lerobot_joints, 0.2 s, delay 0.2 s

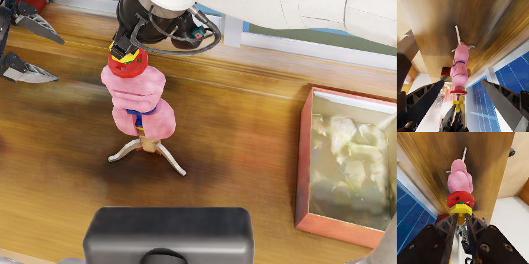R joints 60 -80 -43 -91 -50 -42 -22, 420 107 402, 22 46 -86, -91 42 0, 17. L joints -64 -44 81 -82 94 5 74, 426 238 358, 8 -68 -73, 99 11 1, 82. Camera 0 -25 854, 49 2 -87, 2 -100 -1
{"right_j1.pos": 60.1, "right_j2.pos": -79.9, "right_j3.pos": -42.5, "right_j4.pos": -90.7, "right_j5.pos": -49.7, "right_j6.pos": -42.5, "right_j7.pos": -22.3, "right_grip.pos": 20, "left_j1.pos": -64.0, "left_j2.pos": -44.5, "left_j3.pos": 80.8, "left_j4.pos": -82.1, "left_j5.pos": 93.9, "left_j6.pos": 5.4, "left_j7.pos": 74.5, "left_grip.pos": 99}

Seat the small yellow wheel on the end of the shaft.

{"right_j1.pos": 61.3, "right_j2.pos": -81.4, "right_j3.pos": -44.9, "right_j4.pos": -91.5, "right_j5.pos": -48.5, "right_j6.pos": -40.1, "right_j7.pos": -23.1, "right_grip.pos": 0, "left_j1.pos": -64.0, "left_j2.pos": -44.5, "left_j3.pos": 80.8, "left_j4.pos": -82.1, "left_j5.pos": 93.9, "left_j6.pos": 5.4, "left_j7.pos": 74.5, "left_grip.pos": 100}
